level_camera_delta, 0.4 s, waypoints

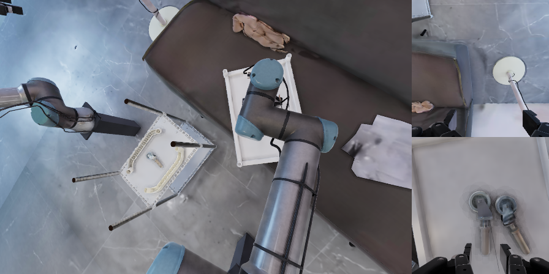R -11 750 167, -6 100 -5, 100 6 -6, 41. L -790 352 490, 31 88 36, -77 1 64, 88. Camera 875, -31 95 7, 95 31 0

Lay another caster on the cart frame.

R498569499500500500499 L500500500500500500501
